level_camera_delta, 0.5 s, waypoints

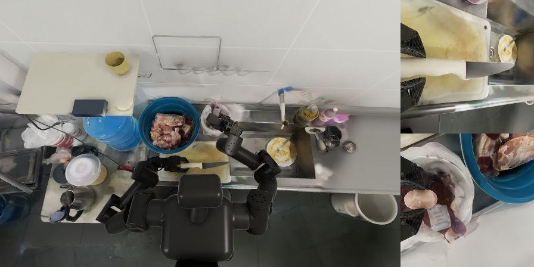R 98 1144 443, -21 83 52, 46 -38 80, 30. L -92 1240 175, 67 74 4, 5 0 -100, 32. Camera 1626, -1 96 30, 100 1 0

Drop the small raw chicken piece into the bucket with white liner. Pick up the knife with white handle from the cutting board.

R502527503502507502493 L500500500500500500468
